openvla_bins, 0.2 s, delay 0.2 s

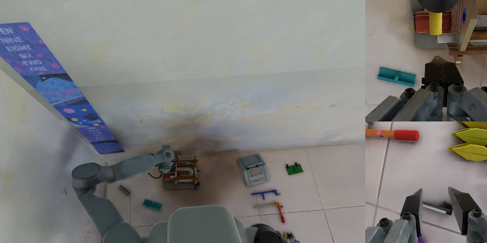R 548 655 1359, 26 9 96, 35 92 -18, 31. L -84 305 1370, 0 46 89, 100 -1 1, 0. Camera 1572, -1 -41 -91

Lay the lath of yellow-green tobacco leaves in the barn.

131 134 125 127 129 135 74 128 128 128 128 128 128 0
